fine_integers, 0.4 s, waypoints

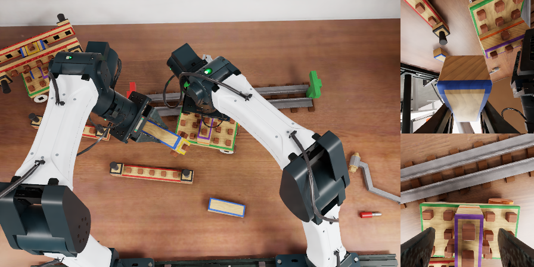R 386 5 140, 26 -3 -96, -22 -98 -2, 67. L 291 119 221, -16 -62 -77, 83 -50 23, 31. Camera 31 29 898, 35 0 -94, -3 -100 -1
38551,520,14034,30891,-3501,4154,6725,29057,11883,22073,22736,11656,-6124,3095

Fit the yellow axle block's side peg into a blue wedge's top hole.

38720,281,11669,30690,-3431,3999,6792,29056,11884,22079,22724,11662,-6124,0
